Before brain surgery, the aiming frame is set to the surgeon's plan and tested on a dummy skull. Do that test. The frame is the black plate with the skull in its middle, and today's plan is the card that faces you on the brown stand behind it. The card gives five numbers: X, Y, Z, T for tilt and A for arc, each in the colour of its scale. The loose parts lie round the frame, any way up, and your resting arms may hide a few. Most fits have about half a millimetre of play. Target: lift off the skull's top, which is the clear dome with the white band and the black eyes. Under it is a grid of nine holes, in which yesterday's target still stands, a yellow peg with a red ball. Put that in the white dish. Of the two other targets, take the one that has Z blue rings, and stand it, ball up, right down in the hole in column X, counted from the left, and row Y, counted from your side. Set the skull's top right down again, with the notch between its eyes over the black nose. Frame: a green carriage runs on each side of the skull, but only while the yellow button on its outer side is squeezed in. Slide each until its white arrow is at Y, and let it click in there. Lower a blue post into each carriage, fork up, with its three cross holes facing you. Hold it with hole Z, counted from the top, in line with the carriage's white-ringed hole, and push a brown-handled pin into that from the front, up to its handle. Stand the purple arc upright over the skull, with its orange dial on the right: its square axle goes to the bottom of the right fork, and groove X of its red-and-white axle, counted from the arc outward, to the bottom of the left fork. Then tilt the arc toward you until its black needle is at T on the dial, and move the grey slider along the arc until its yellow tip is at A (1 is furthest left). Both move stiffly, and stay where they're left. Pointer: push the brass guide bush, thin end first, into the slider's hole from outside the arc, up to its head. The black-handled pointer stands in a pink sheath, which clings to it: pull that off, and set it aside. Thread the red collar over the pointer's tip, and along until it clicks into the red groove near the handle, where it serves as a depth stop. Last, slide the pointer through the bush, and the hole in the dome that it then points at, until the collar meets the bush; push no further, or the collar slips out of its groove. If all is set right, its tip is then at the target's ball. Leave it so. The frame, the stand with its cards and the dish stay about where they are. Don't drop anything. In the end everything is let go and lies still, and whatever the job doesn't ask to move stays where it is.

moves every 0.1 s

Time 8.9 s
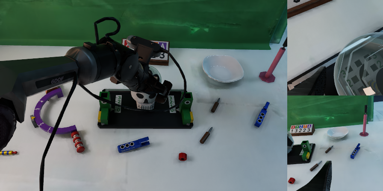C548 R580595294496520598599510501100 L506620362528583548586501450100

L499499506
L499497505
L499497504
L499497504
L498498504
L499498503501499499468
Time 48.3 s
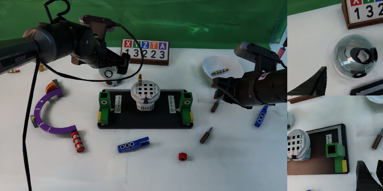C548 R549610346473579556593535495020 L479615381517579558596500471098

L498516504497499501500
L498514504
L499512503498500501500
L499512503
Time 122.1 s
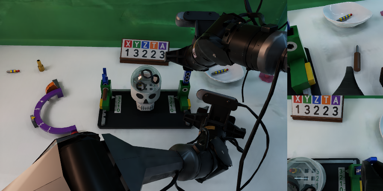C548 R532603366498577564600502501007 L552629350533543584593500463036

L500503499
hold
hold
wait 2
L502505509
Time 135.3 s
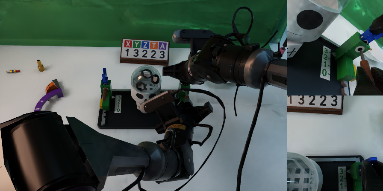C548 R532614366499577564600501501007 L531621351527532591577437499010

L499500503
L500499504
L501499503
L501500503
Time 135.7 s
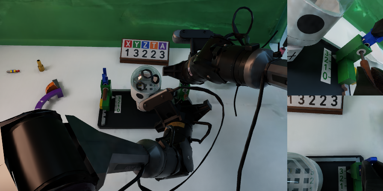C548 R532614366499577564600501501007 L531621353527533591577436500010

L501500503
L501500502
hold
hold
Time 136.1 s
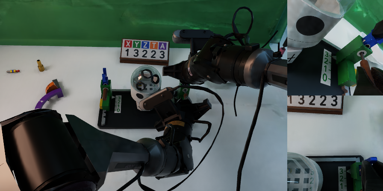C548 R532614366499577564600501501007 L531621353527533591577436500010

hold
L501500501
L501500502
L501499503
L501499503
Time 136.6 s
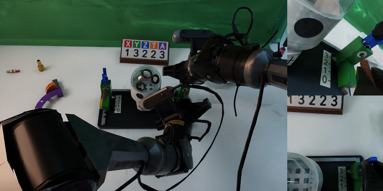C548 R532614366499577564600501501007 L531621354527532591577436500010

L501500503
L501500503
L501500502
hold
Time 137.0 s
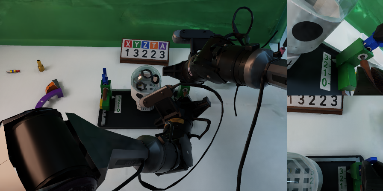C548 R532614366499577564600501501007 L531621355527532591577436500010

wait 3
L500499503
L500499506499499500491
L500500505
L500500506
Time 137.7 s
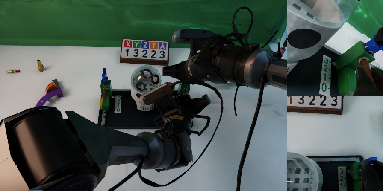C548 R532614366499577564600501501007 L531621357527533591578437500010

L499499507
L499499505
L500499503
hold
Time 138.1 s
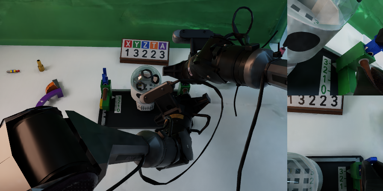C548 R532614367499577564600501501007 L531621358526533591578437500010

hold
hold
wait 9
R500500500499500500514 L500500502499500499514
R500500500499500500511 L501500502499500499511
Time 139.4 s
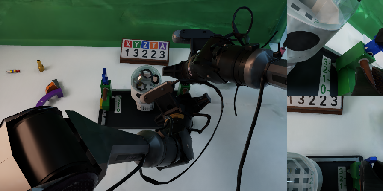C548 R532614366499577564600501501014 L531621358527534590577436501016

R500500500500500500507 L500500501500500500507
R498499502
R498498502
R499498502
R499498502
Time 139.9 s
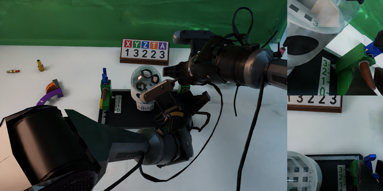C548 R532614366499578563600501500017 L531621359527534590577436501020

R499499502
R499490501 L497497490
R499481501 L496493481
R499474500 L495486473500501498500
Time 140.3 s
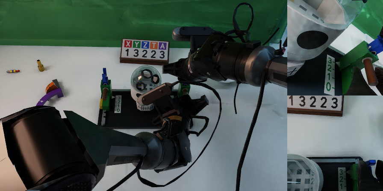C548 R532612367499577564600500501017 L529622356526534590579438501020

R501471498 L495480471499501496500
R501481497 L492470474498502492514
R501491496 L490462476497504490514
R501498496 L489460479496505489507
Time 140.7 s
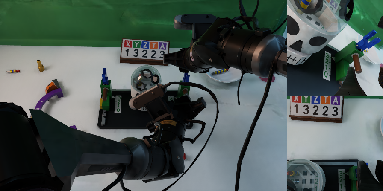C548 R532605367499576565600501501017 L525613347530534589575434500033

R501500497 L489462478492506486500
R501499497 L485464478488507483500
R501499497 L489476485490505487500
R501499498 L489483489489503487500
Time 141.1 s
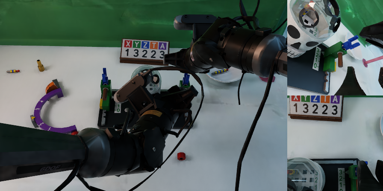C548 R532605367499577564600501501017 L521603341540538583565424503033

L488487491486503487500
L486489492482503485500
L486491495481502485500
L486495499480500486500
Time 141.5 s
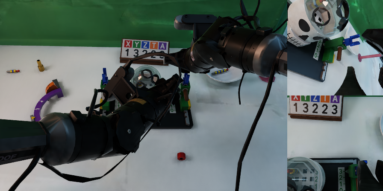C548 R532605366499577564600501501017 L516601340547546575553417517033

L486498501479499487500
L485500503478498487500
L485499506479497488500
L483500507479495489500
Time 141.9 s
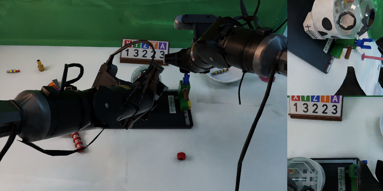C548 R532605366499577564600501501017 L510603342551558564543419539033

L481502508479495490500
L478504509478494491500
L477505509478494491500
L474508508478493493500
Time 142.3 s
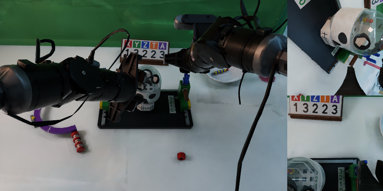C548 R532605366499577564600501501017 L502605345551567554532427560033

L471513506477492495500
L468515504477491496500
L465516502477491497500
L463516500478491498500
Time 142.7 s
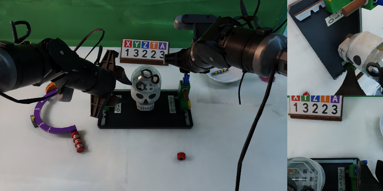C548 R532605366499577564600501501017 L492609347549576543524441577033

L462515498478491498500
L475510497484493499500
L474510494485493499500
L470511492484492500500
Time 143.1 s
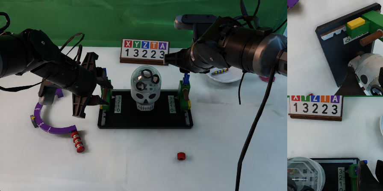C548 R532605366499577564600501501017 L479614347545584532515458590033

L475510492485494500500
L472510490485493500500
L468511488484492501500
L473509488485493500500
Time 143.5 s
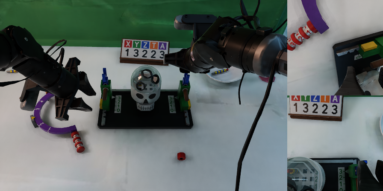C548 R532605366499577564600501501017 L470617345541588524509470595033

L471510485485493501500
L471510483485493501500
L472510482485493501500
L482507486489495500500
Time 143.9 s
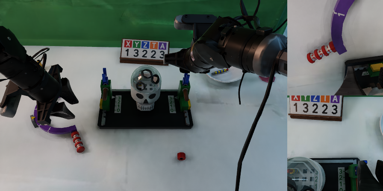C548 R532605366499577564600501501017 L459620341538592513501486599033

L486506486490496500500
L487505486491496500500
L488506485490496501500
L489506485491497501500
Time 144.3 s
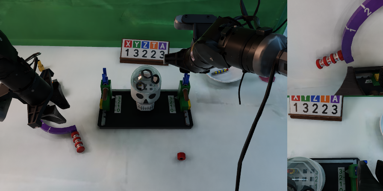C548 R532605366499577564600501501017 L454621338536593508498492600033

L491505486492497500500
L493504488493498500500
L494504489493497500500
L494503489493497500500
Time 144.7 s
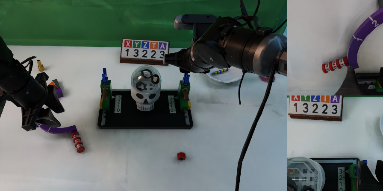C548 R532605366499577564600501501017 L451622336534594505496496600033

L494504489493497500500
L495504489494498499500
L498503491495499499500
L500502493496499499500
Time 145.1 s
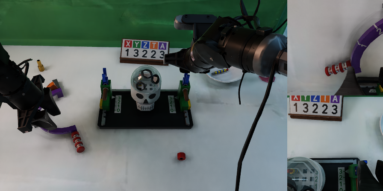C548 R532605366499577564600501501017 L449623335534594503494499600033

L501501494496499499500
L501501494496500499500
L501501494496500499500
L501501496
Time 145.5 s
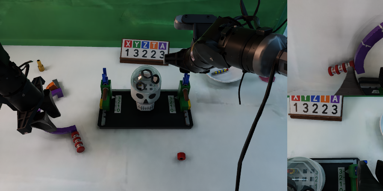C548 R532605366499577564600501501017 L450623333534594500495502600033

hold
hold
hold
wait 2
L504508501
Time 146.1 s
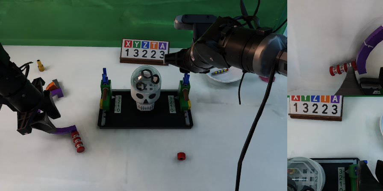C548 R532605366499577564600501501017 L450624333535594499494503600033

L508517501
L509523501
L511524501
L510518501
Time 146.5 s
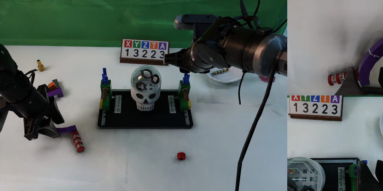C548 R532605366499577564600501501017 L451630333534594499493504600033

L509514501
L507508500
L505505500
L504502500
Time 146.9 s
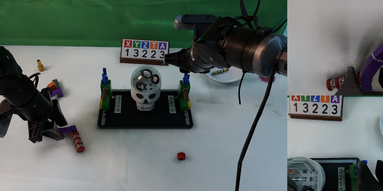C548 R532605366499577564600501501017 L452632333534594499493504600033

L504502499
L504502499
L504502499
L503501500501501499472
L502500500501500499472
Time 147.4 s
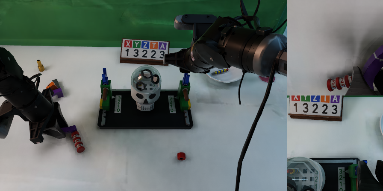C548 R532605366499577564600501501017 L453633333535594500493503600017

L501500500501500500486
L500500500500500500492
L500500499500500500492
L500500498500500500492
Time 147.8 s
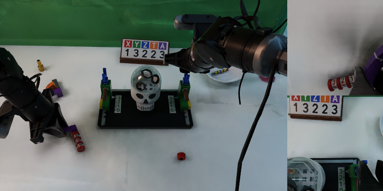C548 R532605366499577564600501501017 L453633333535594500493503600015

L500495499
L500489499
L499482500
L499476500
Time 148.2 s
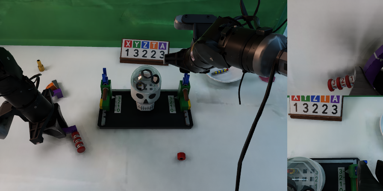C548 R532605366499577564600501501017 L453631332535594499493504600015

L499478503
L498483505
L498488505
L498490505
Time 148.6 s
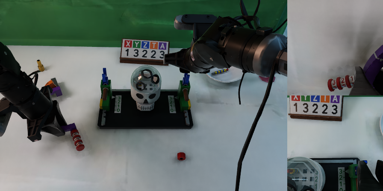C548 R532605366499577564600501501017 L453629332535594498493505600015

L498491505
L498490505
L498492504
L499495503
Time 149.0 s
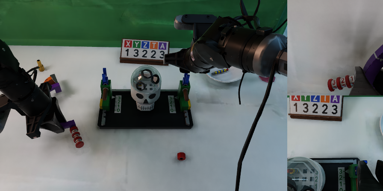C548 R532605366499577564600501501017 L453627333535594500494503600015

L499498501
hold
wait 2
R510498498499501501500 L499498507503502500490
R521496496498502502500 L498496514506503501490
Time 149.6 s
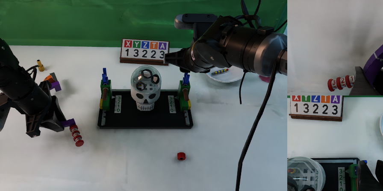C548 R533604366498577564600501501017 L453626334535594501494501600015

R533495491497502502500 L498494519509504501490
R541496488496503502500 L498494521510505501490
R538497488496502502500 L498495520509505501490
R537497486497502503500 L497492525512505502490
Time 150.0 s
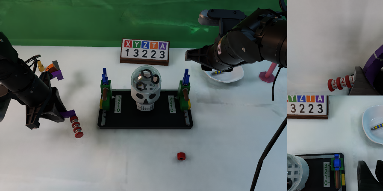C548 R544600363498579561600504498017 L453623339534594507499492600015

R538496484497502503500 L497490529514506502490
R537497484498502503500 L497489531515507502490
R537496482498502504500 L497488532515507503490
R537496480499502504500 L497487532516507503490
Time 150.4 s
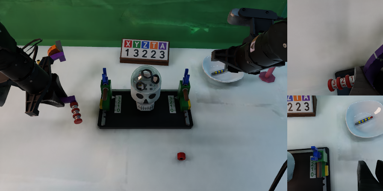C548 R557597357497580560600507496017 L452618348533592519508477597015

R535496480499502504500 L498488531515507503490
R522499487500501503500 L497485534517508504490
R510502494 L498481538519509505490
R503504498 L498487529514506503490
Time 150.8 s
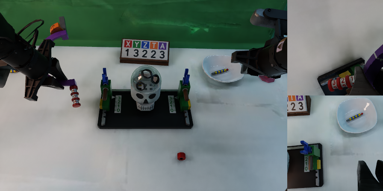C548 R563595353495580560599511495017 L451612358532589533518461590015

R503505499 L498486529515507504490
R503504499 L499483531517508505490
R502503499 L499477536520509507490
R501502500 L498473538522509508490
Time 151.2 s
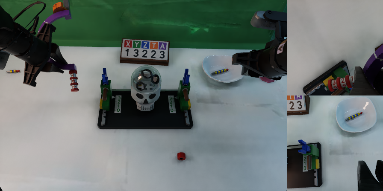C548 R564596353495580560599511494017 L451606367530584545528447580015

L498472536522509508490
L500473535522509509490
L501472532522509510490
L502471531522509510490
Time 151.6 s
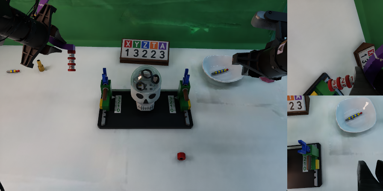C548 R564596353495580560599511494017 L450596377528575560542434562015

L504471528522509511490
L505470527522508512490
L505471524522508513490
L506470522522507513490
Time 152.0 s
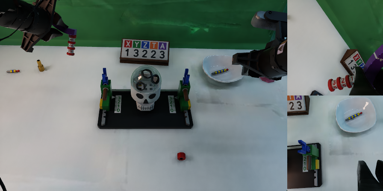C548 R564596353495580560599511494017 L451589384526564572556429542015

L507471519522507514490
L508472516522506514490
L510476511521506515490
L511480508520505516490
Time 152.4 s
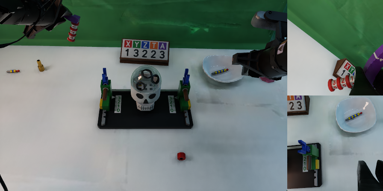C548 R564596353495580560599511494017 L454582389525551582570432521015

L513487503518504518490
L514492500517502519490
L516499495515501521490
L516504491513501521490
